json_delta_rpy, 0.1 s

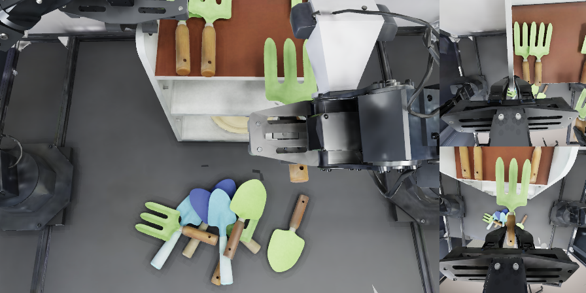R -24 -87 389, 29 9 -95, 4 -100 -8, 20. L 152 119 393, 34 1 -94, -3 -100 -3, 11. Camera -160 3 791, 31 2 -95, -1 -100 -2

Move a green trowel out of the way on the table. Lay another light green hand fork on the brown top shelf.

{"right": {"position": {"x": 9.2, "y": -0.6, "z": -0.1}, "rotation": {"roll": -0.6, "pitch": 0.1, "yaw": -0.2}, "grip": 0.00}, "left": {"grip": 0.00}}
